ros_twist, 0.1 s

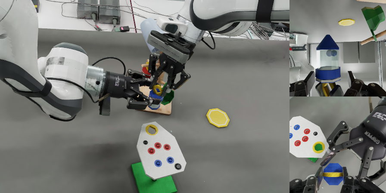R 358 16 253, -29 31 -91, 73 68 0, 38. L 362 16 232, -5 -98 -21, 100 -5 0, 63. Camera -116 197 787, 63 -19 -75, -13 -98 14

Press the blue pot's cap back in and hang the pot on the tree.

right_twist: {linear: {x: 0.000, y: 0.000, z: 0.000}, angular: {x: 0.00, y: 0.00, z: 0.00}}
right_gripper: {position: 0.000}
left_twist: {linear: {x: 0.001, y: 0.002, z: -0.009}, angular: {x: 0.02, y: 0.01, z: -0.01}}
left_gripper: {position: 0.064}
